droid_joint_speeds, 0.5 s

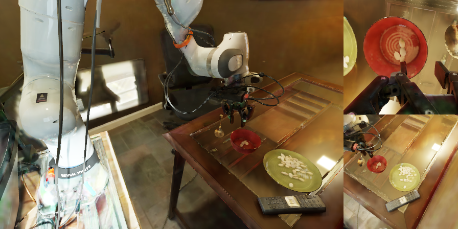R joints 0 21 -4 -120 -21 144 -4, 591 -72 93, 4 -22 -97, -30 93 -22, 41. Camera 100 -485 577, 34 73 -59, 89 -45 -3

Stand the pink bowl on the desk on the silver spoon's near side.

[0.07, 0.21, -0.09, 0.03, -0.14, 0.15, 0.19, 0.50]
